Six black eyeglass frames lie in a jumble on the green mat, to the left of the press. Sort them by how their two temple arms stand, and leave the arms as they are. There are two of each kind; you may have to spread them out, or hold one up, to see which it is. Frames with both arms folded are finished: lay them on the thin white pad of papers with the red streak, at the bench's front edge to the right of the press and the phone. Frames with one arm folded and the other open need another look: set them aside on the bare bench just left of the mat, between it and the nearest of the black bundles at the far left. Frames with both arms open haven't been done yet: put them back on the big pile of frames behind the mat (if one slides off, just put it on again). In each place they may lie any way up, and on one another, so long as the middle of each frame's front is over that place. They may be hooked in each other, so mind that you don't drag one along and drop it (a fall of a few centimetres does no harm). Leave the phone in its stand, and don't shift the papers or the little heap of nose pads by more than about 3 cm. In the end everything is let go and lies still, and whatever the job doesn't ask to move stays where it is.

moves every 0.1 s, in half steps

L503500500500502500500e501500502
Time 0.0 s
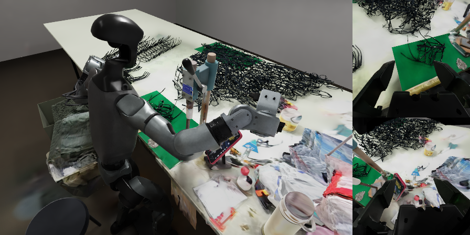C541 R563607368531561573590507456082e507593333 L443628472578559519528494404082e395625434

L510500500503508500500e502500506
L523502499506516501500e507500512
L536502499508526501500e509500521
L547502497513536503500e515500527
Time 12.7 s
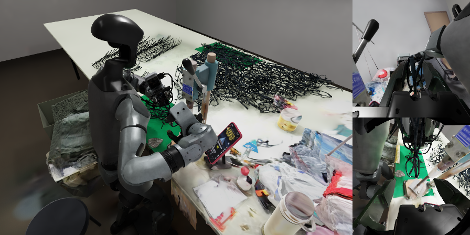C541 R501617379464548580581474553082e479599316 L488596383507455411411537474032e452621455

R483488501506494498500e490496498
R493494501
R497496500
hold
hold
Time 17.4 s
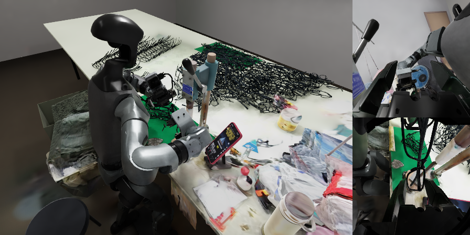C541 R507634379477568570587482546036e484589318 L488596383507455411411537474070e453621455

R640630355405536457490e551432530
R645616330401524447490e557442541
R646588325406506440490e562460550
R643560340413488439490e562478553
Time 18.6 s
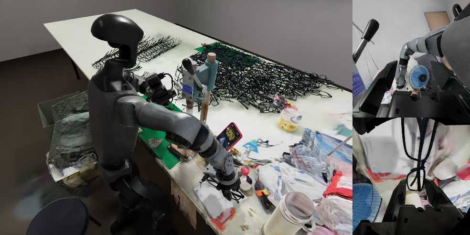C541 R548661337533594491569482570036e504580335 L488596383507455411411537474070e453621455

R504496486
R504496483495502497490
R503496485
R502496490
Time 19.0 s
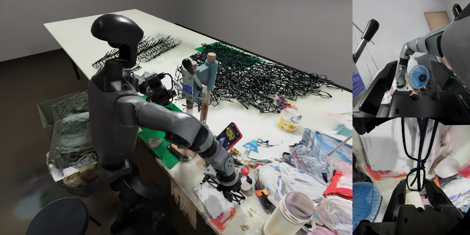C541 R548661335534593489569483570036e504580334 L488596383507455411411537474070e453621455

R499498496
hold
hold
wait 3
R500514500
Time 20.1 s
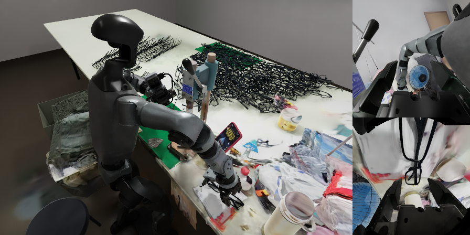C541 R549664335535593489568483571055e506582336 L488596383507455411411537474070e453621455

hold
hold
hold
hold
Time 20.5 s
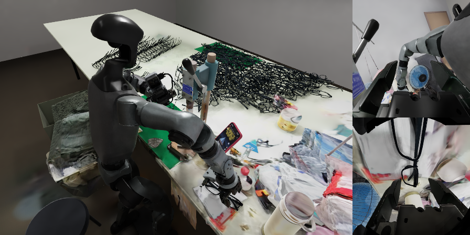C541 R548664335534593489568483571058e505581336 L488596383507455411411537474070e453621455

R490454503
R481406505
R482426510
R487472516497490503500
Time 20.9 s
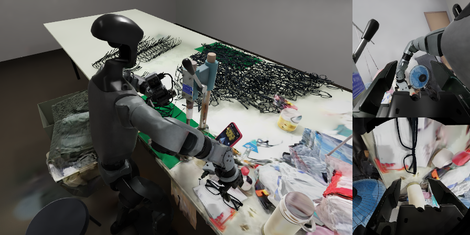C541 R546653334534593488571482568058e497578327 L488596383507455411411537474070e453621455

R497496515497492503500
R503496510
R504496507
R504496507
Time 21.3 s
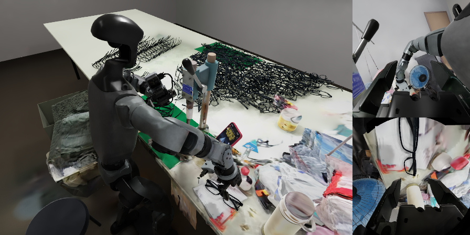C541 R546653335534593488570484570058e497578328 L488596383507455411411537474070e453621455

R504498507
R503498503
hold
hold
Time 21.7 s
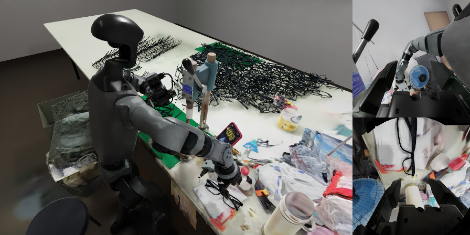C541 R546652336534593489569483570058e497578328 L488596383507455411411537474070e452621455

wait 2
L501502502502498499500e500500500
L501502504503496495500e497500503
L502504509504492489500e495500504
L502506512507488484500e491500505
L506508516509484480500e488500507
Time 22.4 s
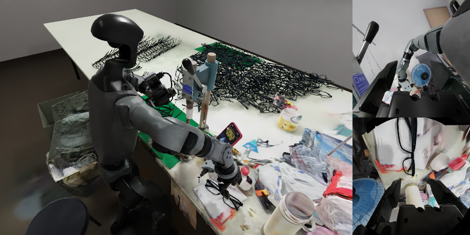C541 R546652336534593489569483570058e497578328 L488597384509458410415543471070e451621456

L507510520512480474500e484498508
L506514523516478469500e481498511
L505518525520476465500e477498514
L505522527523474462500e475496513
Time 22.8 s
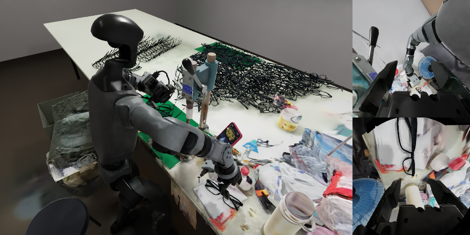C541 R546652336534593489569483570058e497578328 L489600388514466407428561467070e448620458

L506528529528472459500e473494515
L504532530532474458500e470494514
L503540532537474457500e469494513
L504544536540476457500e467492514
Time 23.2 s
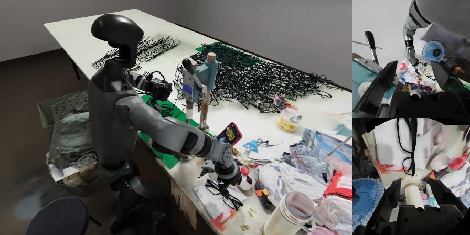C541 R546652336534593489569483570058e497578328 L489605392521479404449581471070e443619461

L504552539545476457500e466488512
L503558544549478459500e465488514
L501566548552482462500e463486512
L499570552556484464500e465484511
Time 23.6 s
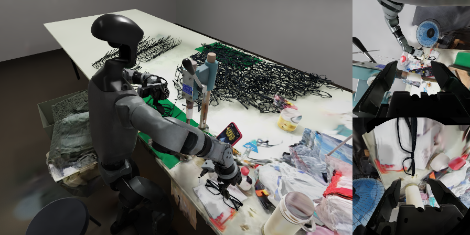C541 R546652336534593489569483570058e497578328 L490617401532505405476597497070e436616463

L501576561558486470500e465482511
L499578568562488475500e465482508
L496578576563490479500e467482507
L492578584564490483500e465480505
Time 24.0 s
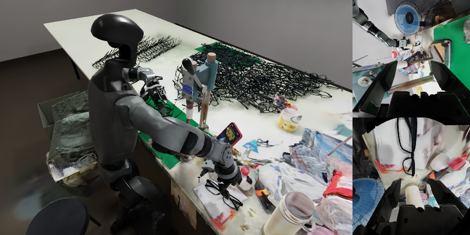C541 R546652336534593489569483570058e497578328 L489631413541534415490594533070e430613465

L491576593564492489500e467478504
L488570598562492493500e470478504
L483566605560492497500e471478503
L477560607560492500500e470478501
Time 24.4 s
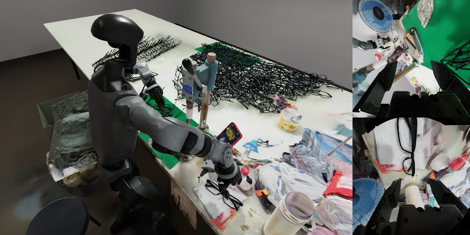C541 R546652336534593489569483570058e497578328 L486643430546561435492576565070e425609466

L476550609557494502500e474478500
L473540605552494506500e479478499
L472532601549492509500e482480500
L468528596543492511500e482482500
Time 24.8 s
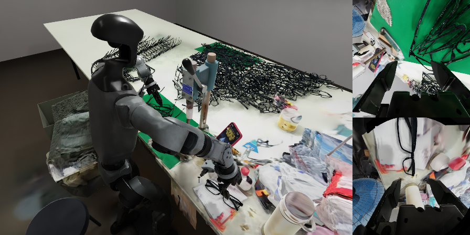C541 R546652336534593489569483570058e497578328 L481650447545579458489551585070e421606466

L471520587537492511500e483484498
L472514575532492510500e486486499
L474510563526492507500e487488497
L478506549519494507500e490490498
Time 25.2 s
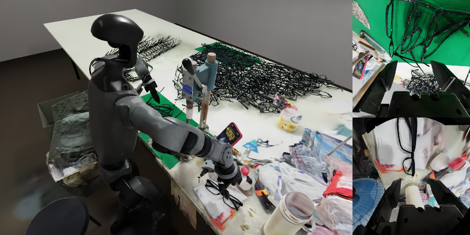C541 R546652336534593489569483570058e497578328 L477652459542587474484535592070e419603466

L487502534514496504500e494492499
L491500518505498503500e497496500
L493502514
L494502508
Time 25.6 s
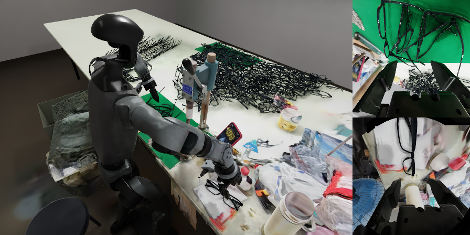C541 R546652336534593489569483570058e497578328 L476652461541588477484531594070e418603466

L495502507
L495502507
L495502507
L497502505
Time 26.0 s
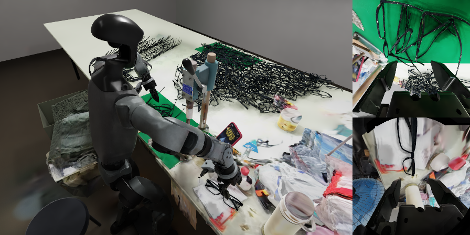C541 R546652336534593489569483570058e497578328 L476652461541588478483531593070e418603466

L497500503
hold
hold
hold
hold
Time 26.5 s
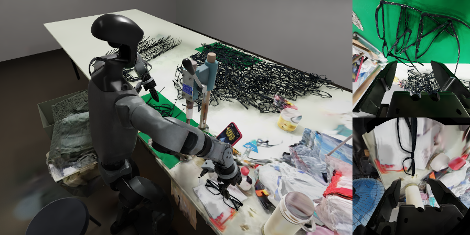C541 R546652336534593489569483570058e497578328 L476652462541589478483531593070e418603466

L506512501504498502460
L510522502507498502460
L514528501507498502465
L516526500507498499484
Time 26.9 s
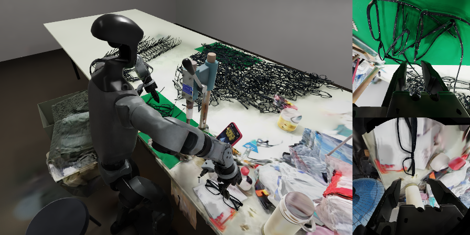C541 R546652336534593489569483570058e497578328 L477656462540590481481528594026e420605466

L516528500506498501495
L516530497
L512526498504500502500
L513524500
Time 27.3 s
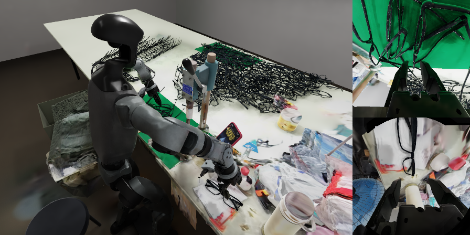C541 R546652336534593489569483570058e497578328 L479660461540590483480526594024e421608465

L516526497
L513520497
L510516500
L509512498
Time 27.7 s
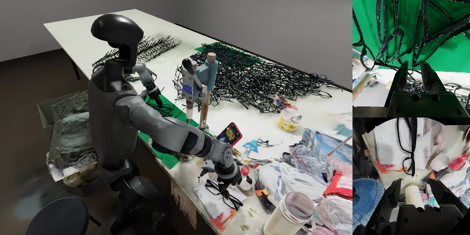C541 R546652336534593489569483570058e497578328 L480664461539591485479525595024e423611465

L509508495
L507504496
L505500496499502498476
L505498496499502498476
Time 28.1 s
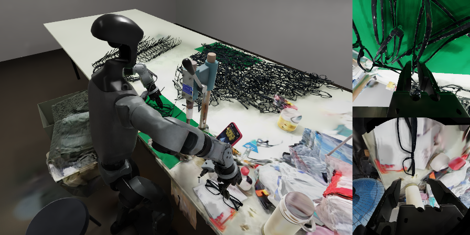C541 R546652336534593489569483570058e497578328 L481665461539591484480525595007e424612465

L505498496499502498489
L506498498
L503500497
hold
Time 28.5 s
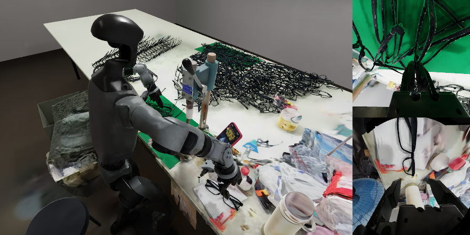C541 R546652336534593489569483570058e497578328 L481665461540590484480525595003e424612465

L500492497
L499482496
L499472496
L501464494
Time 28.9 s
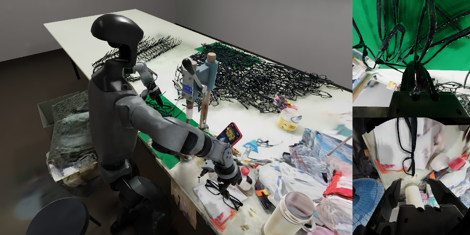C541 R546652336534593489569483570058e497578328 L481662461539591485480524595003e424610465

L501462494
L499462493
L499464493
L501464494
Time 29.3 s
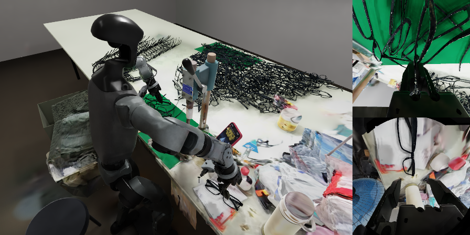C541 R546652336534593489569483570058e497578328 L481656461539591486480524595003e423607466

L501462494
L501462494
L499464496
L499464496
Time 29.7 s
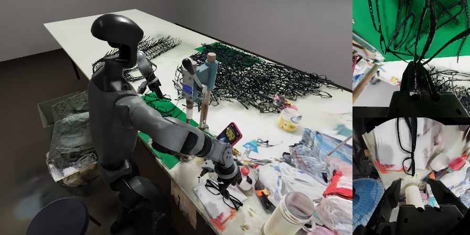C541 R546652336534593489569483570058e497578328 L481650461540591486481524595003e424604467

L497470497
L496472495e497470503
L496470495e497470503
L498468494
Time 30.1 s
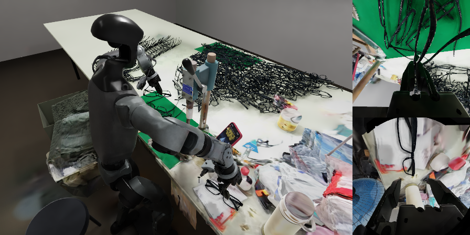C541 R546652336534593489569483570058e497578328 L481644462540591486480523595003e424599467

L500474490
L496484495
L497494497
hold
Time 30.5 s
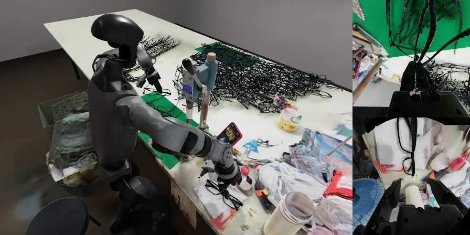C541 R546652336534593489569483570058e497578328 L481642461539591485481524595003e424598467

hold
hold
hold
L500502510500492500498e496500498
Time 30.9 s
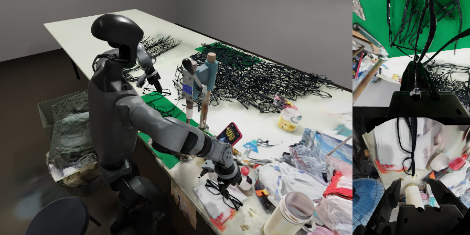C541 R546652336534593489569483570058e497578328 L481642461539591485480524595003e424598467

L499518543500472500498e490504498
L489540590501444502498e481510495
L467562642508420504498e471514493
L435570681521406506498e467514491
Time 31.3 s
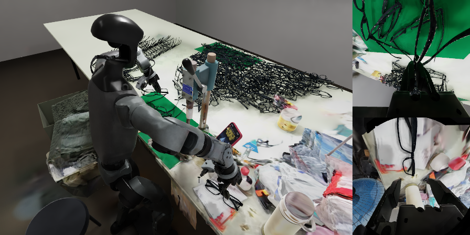C541 R546652336534593489569483570058e497578328 L478649472539592495455524586003e421599467

L393568700530402511498e464510488
L358556698540408516498e467506488
L340536677545420520498e470502489
L351516640542438520498e477500491
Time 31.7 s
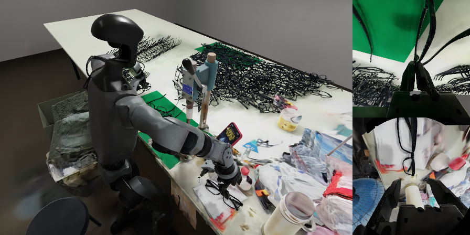C541 R546652336534593489569483570058e497578328 L452662506518592534411500546003e415601464

L395500592531462516498e485498494
L448492551519482507498e496498498
L478492524509494505498
L488496510
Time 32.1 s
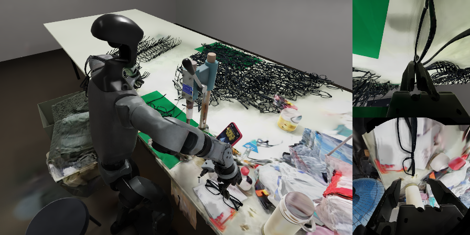C541 R546652336534593489569483570058e497578328 L443662514510589544407493535003e413601464

L489496509
L491498505
L491498505
L494500502
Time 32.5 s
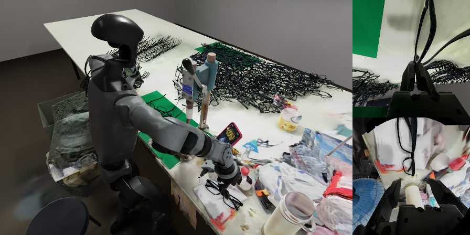C541 R546652336534593489569483570058e497578328 L443662515509589545407492535003e413601464

L494500502
hold
hold
hold
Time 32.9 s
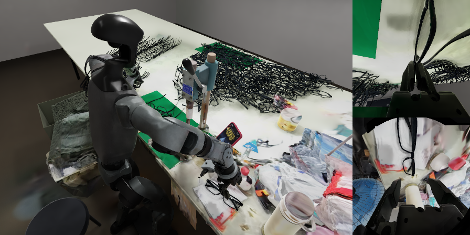C541 R546652336534593489569483570058e497578328 L442662515508589545407491535003e413601464

hold
L500512500
L500522500
L500524500
L500514500499500498524
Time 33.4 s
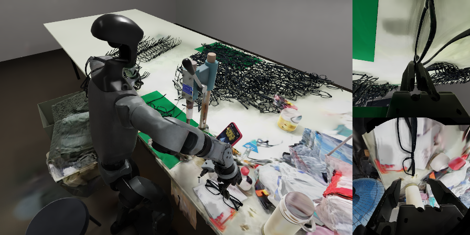C541 R546652336534593489569483570058e497578328 L442664515508589545407491535003e413603464

L500506500499500498524
L502504499499500498517
L503504497
L503502497
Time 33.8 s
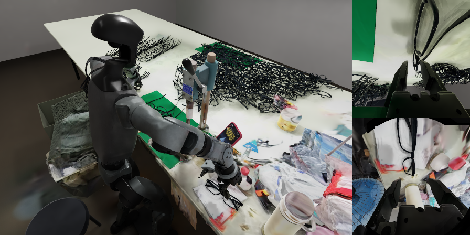C541 R546652336534593489569483570058e497578328 L442665515509589545407491535025e413603464

L503502500
hold
L500488497
L498478491
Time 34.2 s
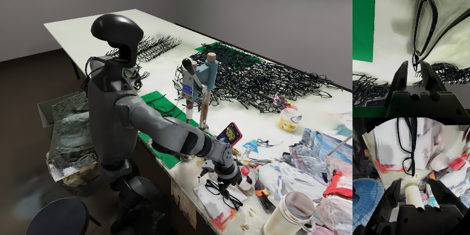C541 R546652336534593489569483570058e497578328 L441664515508589546407490535025e413602464

L503468487
L505466488
L507466489
L507466489
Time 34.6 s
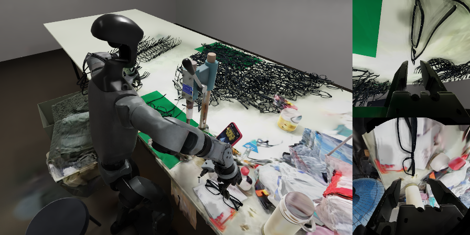C541 R546652336534593489569483570058e497578328 L441659514508589546407490535025e411598463

L505466488
L505466488
L506478492
L507488496
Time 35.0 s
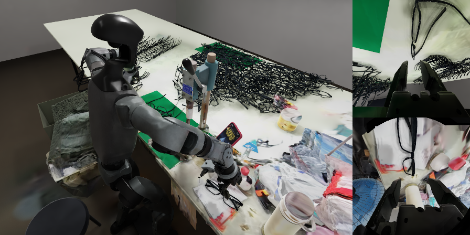C541 R546652336534593489569483570058e497578328 L441654512508589545407490535025e410593462

L504496499
L506496501
L503496500
L503496500
L503496500
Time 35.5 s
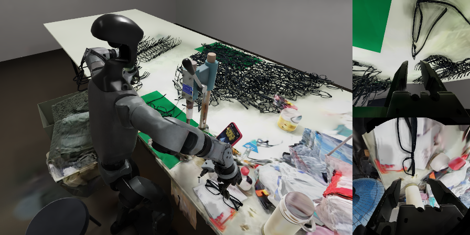C541 R546652336534593489569483570058e497578328 L441654512509589545407491535025e410593462

hold
hold
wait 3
L506502498500500497500e500502500
L522502495500496490500e500506500
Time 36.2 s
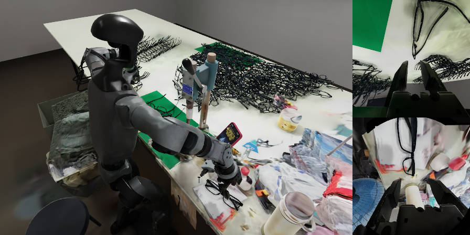C541 R546652336534593489569483570058e497578328 L441654512509589545407492535025e410593462

L544504487498490478500e498514501
L563504479493482467500e497522500
L576502473490474456500e494530499
L580496468482464450500e493534498
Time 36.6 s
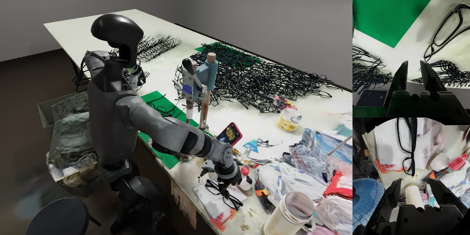C541 R546652336534593489569483570058e497578328 L452655508521588543404512523025e409597462

L573494460474456446500e491538495
L564490455464446447500e488540492
L549490446455440452500e485540489
L534492438443436456500e484540484
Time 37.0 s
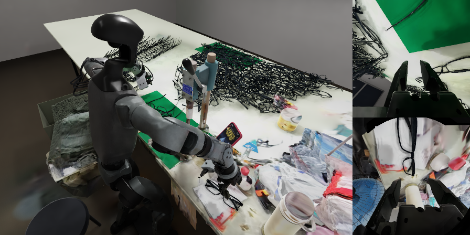C541 R546652336534593489569483570058e497578328 L461655499534589532409540485025e407604460

L520496427434438461500e481540480
L510494419426442468500e479538478
L502490412424448474500e480534475
L497488406424456480500e480532475
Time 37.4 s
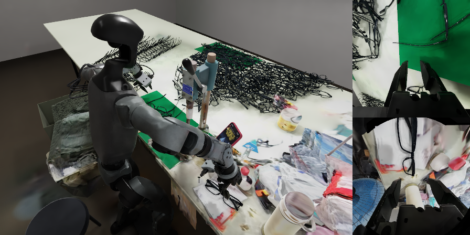C541 R546652336534593489569483570058e497578328 L462655485542591506431536438025e403610456

L493486404426464483500e480528473
L494482411434472487500e482522476
L493480423443480490500e485518479
L493482438455488493500e489514483
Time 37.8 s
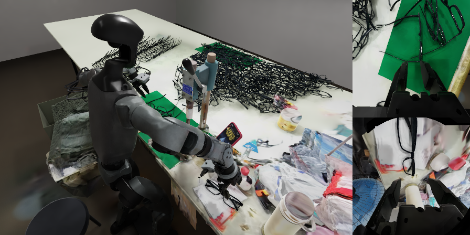C541 R546652336534593489569483570058e497578328 L461653472549586483445515418025e401614453

L494488458471492496500e491508486
L498494478486496496500e495504494
L500498490
L501500492
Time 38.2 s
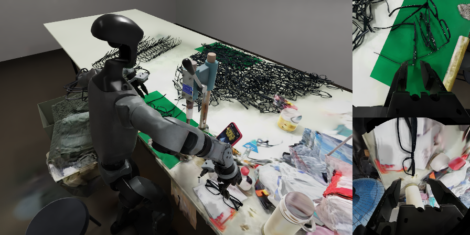C541 R546652336534593489569483570058e497578328 L460651468552582475449506414025e400615451

L501500492
L499502493
L499502496
hold
